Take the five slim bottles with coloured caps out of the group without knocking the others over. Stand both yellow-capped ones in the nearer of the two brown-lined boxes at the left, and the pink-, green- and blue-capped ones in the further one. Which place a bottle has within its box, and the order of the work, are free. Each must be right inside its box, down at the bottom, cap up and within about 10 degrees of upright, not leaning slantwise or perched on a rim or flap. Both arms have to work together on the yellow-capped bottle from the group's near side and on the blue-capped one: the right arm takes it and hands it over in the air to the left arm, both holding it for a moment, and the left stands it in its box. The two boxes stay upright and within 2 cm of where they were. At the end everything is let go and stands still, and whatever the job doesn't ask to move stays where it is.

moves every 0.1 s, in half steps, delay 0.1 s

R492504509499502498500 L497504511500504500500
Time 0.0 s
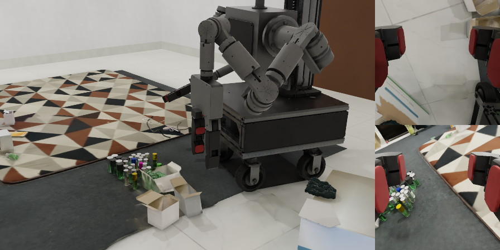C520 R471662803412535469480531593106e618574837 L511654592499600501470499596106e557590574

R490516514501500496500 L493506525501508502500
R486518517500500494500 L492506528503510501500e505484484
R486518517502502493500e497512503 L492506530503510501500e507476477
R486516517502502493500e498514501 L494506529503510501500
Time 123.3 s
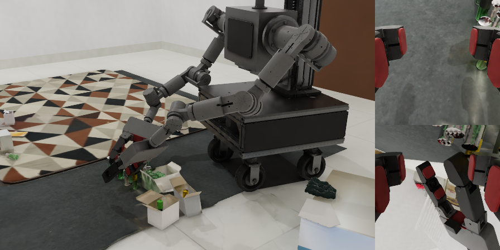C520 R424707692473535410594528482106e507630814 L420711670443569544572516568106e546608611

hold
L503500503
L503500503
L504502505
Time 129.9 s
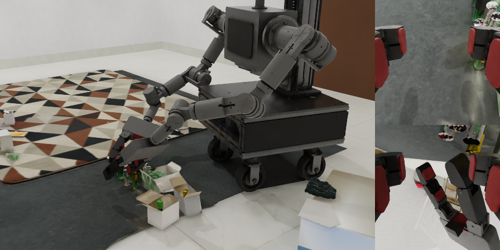C520 R424705691473535410594528482106e508630815 L420707670443569544574519565106e548609608

R505484511503504497500 L494476495485520513500
R508490512505506494500 L495478497483522514500
R509494514506508494500 L499482503481524512500
R507496517508510493500 L497482505479524515500
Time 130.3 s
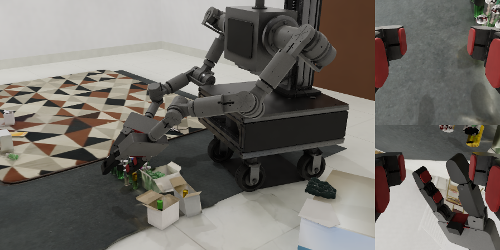C520 R425701693471537412594526479106e512632821 L419703668443569544580533550106e547607605

R507498517508510493500 L500484513481524514500
R507498515508510491500 L501488516481524514500
R505498515508510491500 L502490520479524515500e504510511
R507496515506508494500 L503490522479524515500e505514515
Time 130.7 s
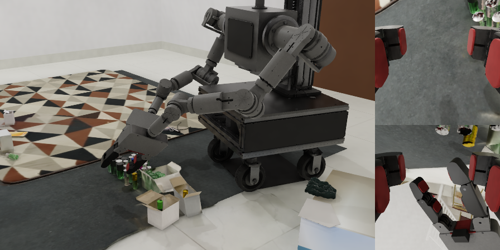C520 R427701695467543416594520473106e516632829 L419700671444570544583547530106e546606605

R503498510506504498500 L504496511488514508500
R502500508504504499500 L502498512490514507500
R502500506503506497500 L501496516486518510500
R504500505503504497500 L502496514488514510500
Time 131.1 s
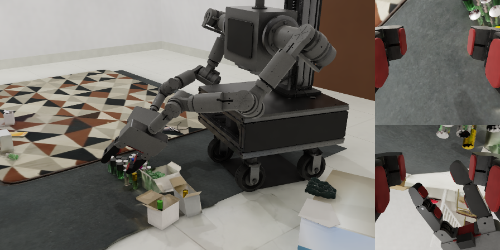C520 R427700698465547419594519470106e518632831 L419699673445571544582556514106e546607607

R503500501503502497500 L502494514490512507500e505510511
R501502502 L500492513488514508500e502508514
R502502499501502497500 L504498513488516508500
L501498510494510506500
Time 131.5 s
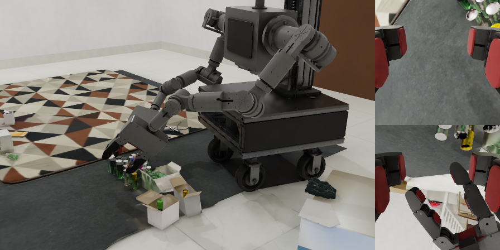C520 R428700698464549421593517469106e520633830 L419698676445571544579561500106e546608608

R500502500502502499500 L500496508494510506500
L503496510490512507500
R500502500501502497500 L503496510490512507500e505508509
L500498508492510507500e505510511
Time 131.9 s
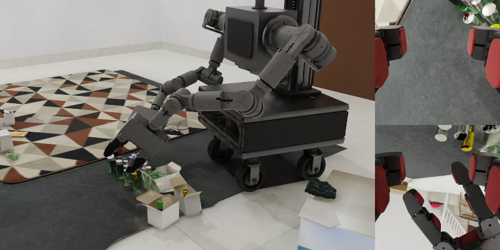C520 R428701698464550421593517468106e521634829 L420697679445571544575565490106e546608609

L501500504495506504500
R500502500501504497500 L502500506493508504500
L502502506492510507500
L502500506492512507500
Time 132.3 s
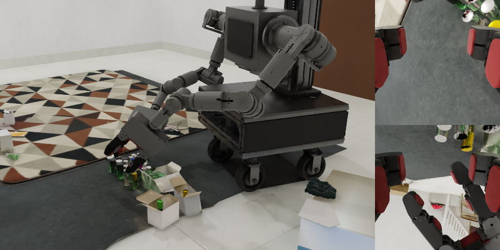C520 R428701698463551422593516467106e522634828 L420697680445571544572567482106e547609610

R501502502502502499500 L504500505492512507500
R500502500 L503500503495506504500e504508507
L501502502495506504500e505510509
L502504499493508504500
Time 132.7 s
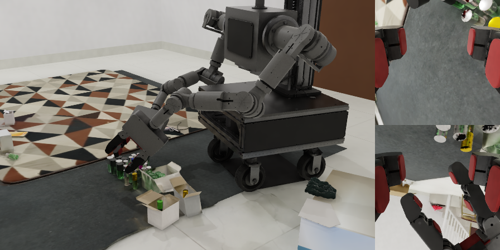C520 R428701698463552423593516466106e522634827 L420697681445571544568569474106e547609610

L504502505492510507500
L503502503492510507500
L503502503494510506500
L503502501497506503500
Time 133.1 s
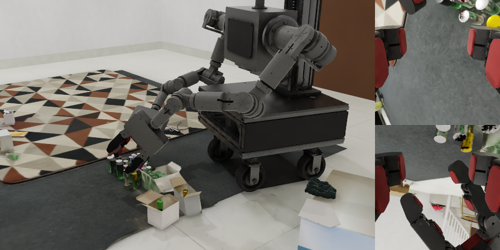C520 R428701698463552423593516466106e523634827 L421697682445571544563570466106e547610610

L501502502495506504500
L503502501493508504500e505508509
L503502501493508504500e505510509
L504504499493508504500
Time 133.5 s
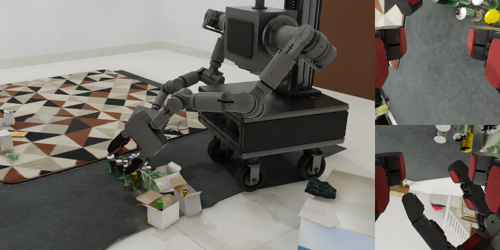C520 R428701698463552423593516466106e523635827 L421698681445572543559570460106e547610611

L504502505492510507500
L501502504495506506500
hold
hold
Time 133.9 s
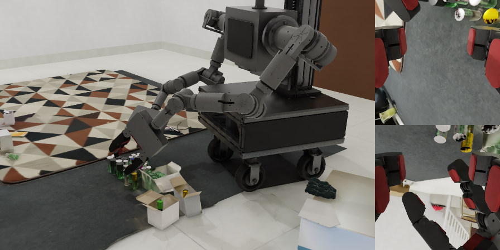C520 R428701698463552423593516466106e523635827 L422698683445571543555570454106e548611611

hold
hold
R497506497 L500504500
R496510493 L500508500
R496506495 L500506500
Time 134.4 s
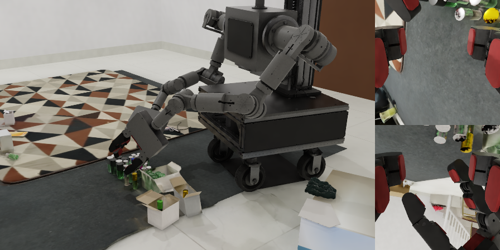C520 R428702698463552423593516466106e522635827 L422699682445571543555570454106e548611611

R496504495 L502508499
R496508493 L500508500
R496508493 L500508500
R496506493 L500506500
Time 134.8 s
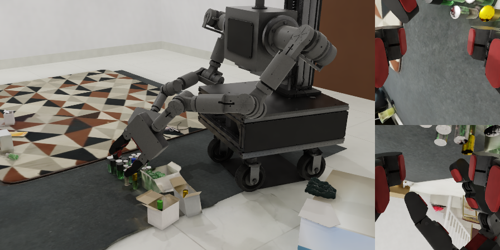C520 R427704697463552423593516466106e521634825 L422701682445572543555570454106e548611611

R496506495 L500506500
R496506495 L501506502
R496504495 L501504502
R496504495 L500504500
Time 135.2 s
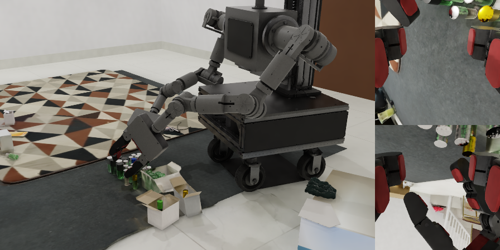C520 R426705696463552423593516466106e520634824 L422702682445572543555570454106e548611612

R497504497 L500504500
R499504496 L500504500
R499504496 L500504500
R497502499 L500504500
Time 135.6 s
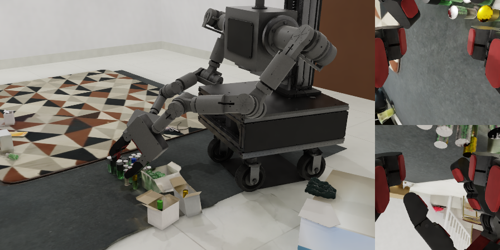C520 R426706695463552423593516466106e520634823 L422703682445572543555570454106e548611612

R497502499 L501504502
hold
R497504499
R497504497 L500502500
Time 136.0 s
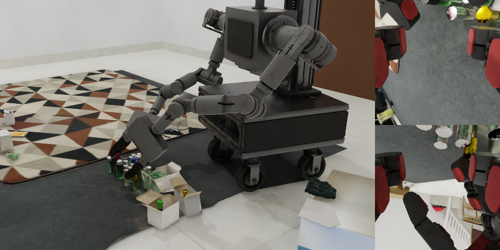C520 R425707695463552423593516466106e519634823 L422703682445571543555570454106e548611612

R497504497 L500504500
R499502496 L500504500
R499502496 L500504500
R499502496 L500504500
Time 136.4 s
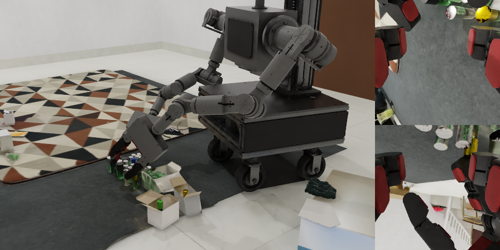C520 R425707694463552423593516466106e519634822 L422704682445572543555570454106e548611612

R497504499 L500502500
hold
hold
hold
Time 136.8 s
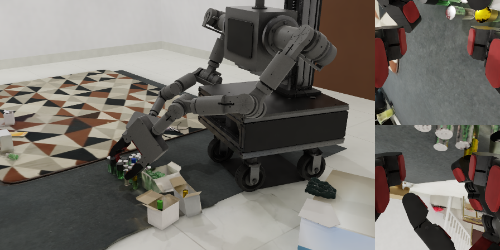C520 R425708694463552423593515466106e518634822 L422704682445571543555570454106e548611613

hold
R499500498 L503502501
R499504498 L503502503
R498504501 L503502503
R497502499
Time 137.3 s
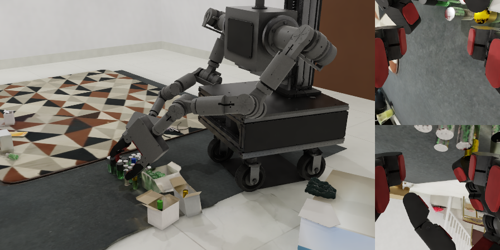C520 R425708694463552423593516466106e518634821 L423704682445571543555570454106e549612613

L501502502
R497502497
R496500495 L501500502
R497500497
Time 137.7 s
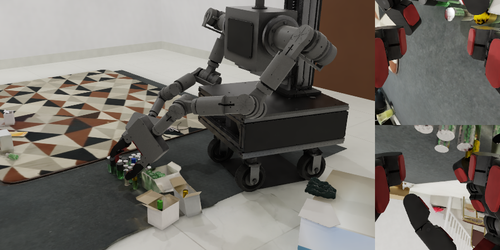C520 R424709693463552423593516466106e518633821 L423705682445571543555570454106e549612613

hold
hold
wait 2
R501500497 L503500501
R501500496 L503500503
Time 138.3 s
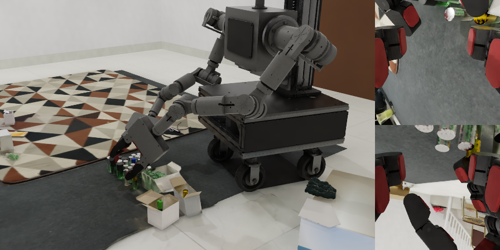C520 R424709693463552423593516466106e517633821 L423705683445571543555570454106e549612613

R499500496
R499500496 L501502502
R499500496 L501500504
R499500496
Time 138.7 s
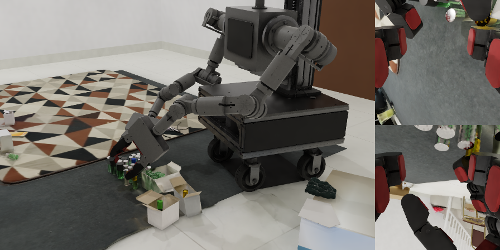C520 R424709692463552423593516466106e517633820 L423704683445571543554570454106e549612613

R499500496 L503500501
hold
hold
hold
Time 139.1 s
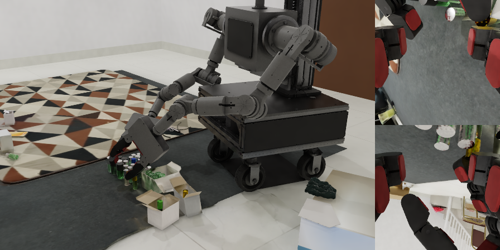C520 R424709692463552423593515465106e517633820 L423704683444571543554570453106e549613613

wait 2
R499500498 L503502503
R497500497 L504502505
R497496497 L503498503
R499494498 L503494503
R500494500 L503494503
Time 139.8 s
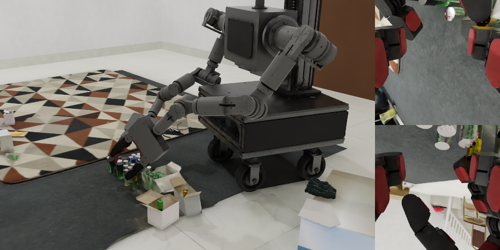C520 R423709691463552423593515465106e516633819 L423704683444571543553570452106e549613613

R499494503 L501492502
L501494502
hold
hold
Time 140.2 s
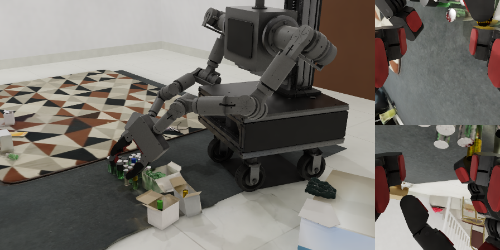C520 R424708691463552423593516466106e517633819 L423703683445572543553570452106e549613612

hold
R497498499 L503498503
R497496497 L504498505
R499494496 L502494506
R499492498 L501492504
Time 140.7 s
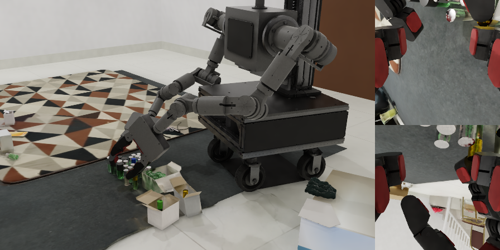C520 R424708691463552423593516466106e517633819 L423703683445572542553570452106e550613612

R498490501 L501490504
R500490500 L501490502
R499492498 L503494503
R497496499 L501498504
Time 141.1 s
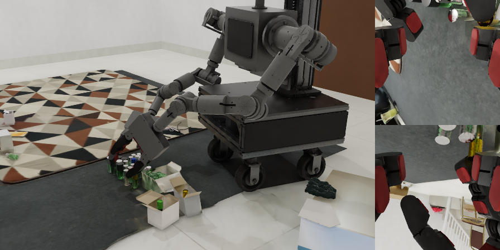C520 R424706691463553423593516466106e517633819 L423701683445572542553570452106e550613612

hold
hold
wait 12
R497494499 L503494501
R495488497 L500488500
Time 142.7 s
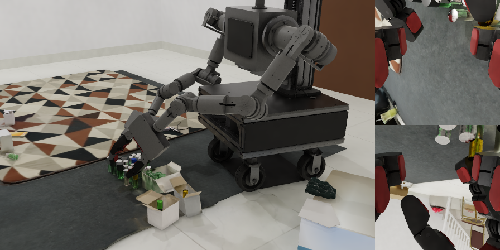C520 R424706691463553423593516467106e517633819 L424701683445572542553570452106e550613612

R492484496 L497486499
R492484494 L497484499
R494486494 L497484499
R494486495 L497486497
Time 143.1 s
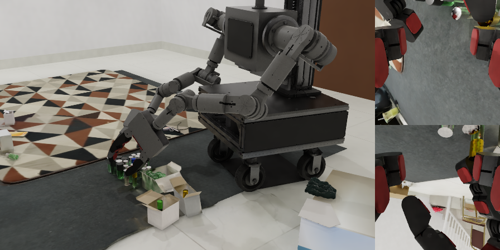C520 R423704690463553423593516466106e516633819 L423698682445572542553570451106e549612611

R494486494 L496486499
R492486494 L495488497e495498506
R494490495 L497492499
R497496499 L501496504
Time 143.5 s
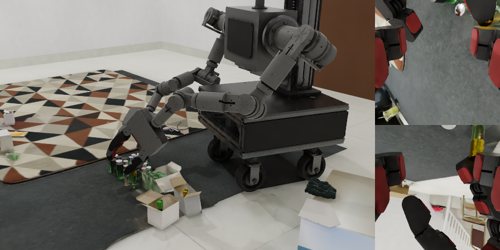C520 R421701689463553423593516466106e515633818 L422696681444572542553570452106e549611610

hold
hold
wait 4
R497494490 L498496494
R495488483 L496490489
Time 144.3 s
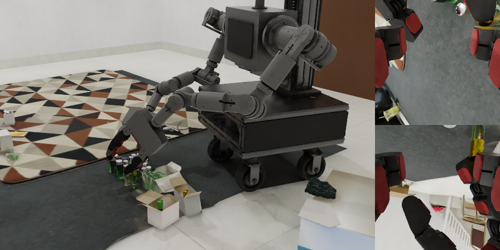C520 R421701689463553423593516466106e515633817 L422696681445572542553570451106e549611610

R493486479 L495488485
R492488481 L497490484
R496492489 L500494492
R496494489499498498500 L500494492
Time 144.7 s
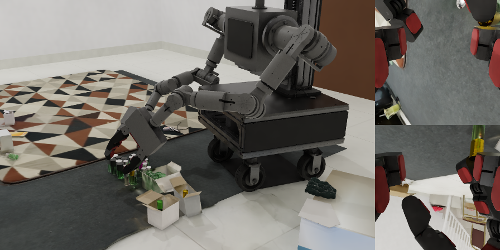C520 R420699686463553423593516467106e514632815 L421694677444572542553570452106e548610608

R495494485 L499494490
R495490485 L497494490
R496494487 L500494492
R498496486 L500496492501496497500
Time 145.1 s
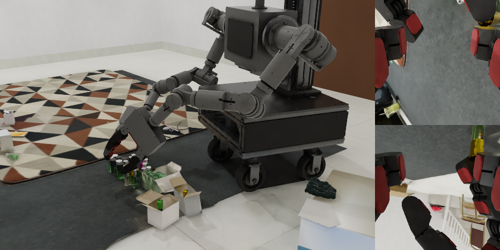C520 R420698683464553423593516468106e512631813 L420692675444572542553570452106e548609607

R498494488 L499496490
R497494490 L500496492
R497496490 L501498496
R499496490 L501498496
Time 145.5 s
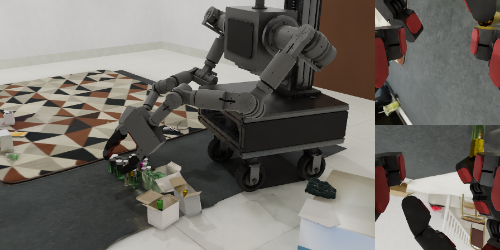C520 R419697681464553423593516468106e511631811 L420692673444572542554569452106e548609606

R499496490 L501498496
R498496492 L501498496
R498496492 L501498496
R498498492 L501498496
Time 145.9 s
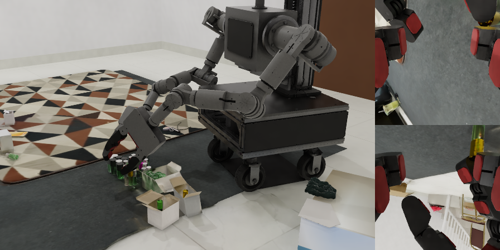C520 R419697679465553423593515468106e511631810 L420691671444572541554569452106e548608605

R498498494
R499496496 L502498499
R499498496 L501498497
R498498494
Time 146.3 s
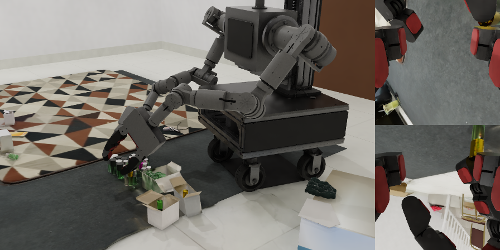C520 R419697678465553423593515468106e511630809 L420691670444572542554569452106e548608605

R500498494 L502500499
R500498494 L501500497
R498496494e488494502 L501498497504496499500
R498498494e488494502 L501498497
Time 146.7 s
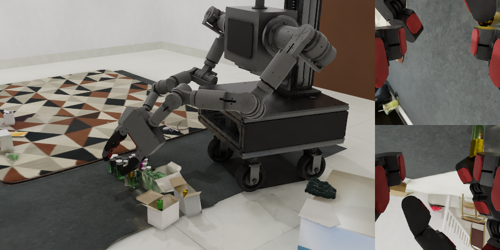C520 R419696677464553423593515468106e510630808 L420691669444572541554569452106e548608604

R496498495500498500500
R498498494 L502500499
R498496494 L501498497
L500498500
